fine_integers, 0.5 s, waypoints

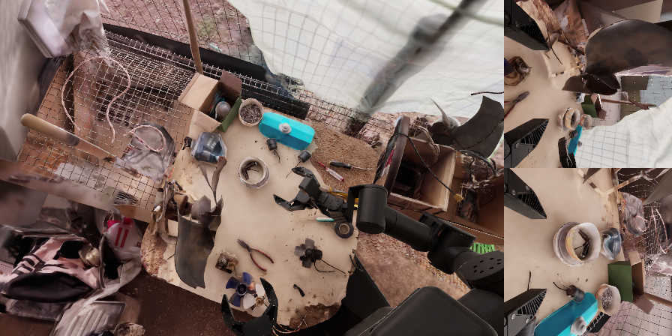R 472 -47 73, 73 32 -61, 40 -91 0, 108. L 264 232 191, 96 -12 -26, -12 -99 0, 108. Camera 344 137 1088, 21 -11 -97, -50 -86 -1
47182,-4660,7288,-26048,-5508,-12889,10800,26401,23231,19117,24356,-1532,18624,10800

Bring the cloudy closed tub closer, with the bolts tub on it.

49339,-806,4398,-25790,-6168,-12566,10800,26401,23231,19118,24356,-1532,18624,10800
